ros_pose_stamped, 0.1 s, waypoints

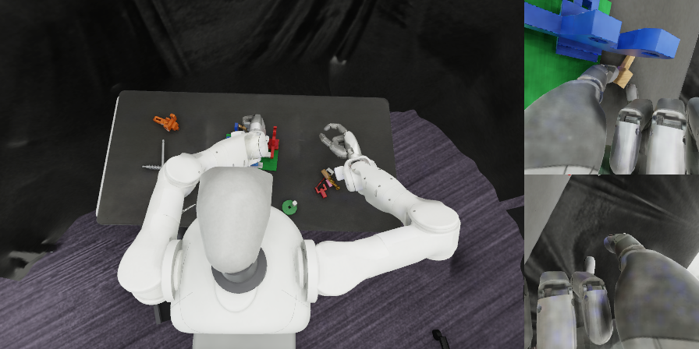R 476 -293 182, 49 84 -23, -77 54 32, 28, tips -39 -80 196, -36 -115 195, -17 -77 100, 3 -78 93, 23 -84 83. L 576 -5 21, 47 56 -68, 81 -59 7, 24, tips -44 78 197, -42 109 196, -20 75 101, 1 77 96, 18 80 85. Camera -9 -42 1240, 30 -2 -95, -2 -100 1
right_pose: {position: {x: 0.4760, y: -0.2925, z: 0.1818}, orientation: {x: -0.269, y: 0.736, z: 0.395, w: 0.480}}
right_gripper: {position: 0.0280}
right_thumb: {thumb_x: -0.0392, thumb_y: -0.0803, thumb_z: 0.1965}
right_index: {index_x: -0.0360, index_y: -0.1146, index_z: 0.1951}
right_middle: {middle_x: -0.0172, middle_y: -0.0773, middle_z: 0.0998}
right_ring: {ring_x: 0.0027, ring_y: -0.0784, ring_z: 0.0932}
right_little: {little_x: 0.0226, little_y: -0.0837, little_z: 0.0834}
left_pose: {position: {x: 0.5759, y: -0.0053, z: 0.0206}, orientation: {x: -0.810, y: -0.428, z: -0.371, w: 0.151}}
left_gripper: {position: 0.0237}
left_thumb: {thumb_x: -0.0438, thumb_y: 0.0782, thumb_z: 0.1967}
left_index: {index_x: -0.0416, index_y: 0.1094, index_z: 0.1962}
left_middle: {middle_x: -0.0197, middle_y: 0.0749, middle_z: 0.1006}
left_ring: {ring_x: 0.0008, ring_y: 0.0770, ring_z: 0.0957}
left_little: {little_x: 0.0181, little_y: 0.0803, little_z: 0.0854}

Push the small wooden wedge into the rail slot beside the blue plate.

right_pose: {position: {x: 0.4759, y: -0.2929, z: 0.1815}, orientation: {x: -0.271, y: 0.739, z: 0.392, w: 0.476}}
right_gripper: {position: 0.0294}
right_thumb: {thumb_x: -0.0388, thumb_y: -0.0814, thumb_z: 0.1961}
right_index: {index_x: -0.0359, index_y: -0.1142, index_z: 0.1950}
left_pose: {position: {x: 0.5749, y: -0.0062, z: 0.0198}, orientation: {x: -0.810, y: -0.428, z: -0.370, w: 0.151}}
left_gripper: {position: 0.0260}
left_thumb: {thumb_x: -0.0433, thumb_y: 0.0793, thumb_z: 0.1962}
left_index: {index_x: -0.0411, index_y: 0.1080, index_z: 0.1956}
left_ring: {ring_x: 0.0008, ring_y: 0.0769, ring_z: 0.0957}
left_little: {little_x: 0.0180, little_y: 0.0804, little_z: 0.0853}
